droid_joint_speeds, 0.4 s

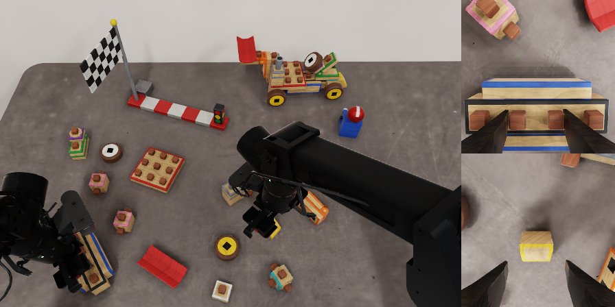R joints 33 113 87 -62 1 -11, 319 -106 57, 1 0 -100, 70 -72 1, 49. L joints 0 83 49 -46 13 57, 259 266 52, 14 -22 -96, -84 -54 0, 45. Camera 19 -5 714, 58 -3 -81, -4 -100 0

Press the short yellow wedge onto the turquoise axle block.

[0.00, 0.00, 0.00, 0.00, 0.00, 0.00, 0.43, 0.00, 0.05, -0.02, 0.06, -0.02, -0.02, 0.63]
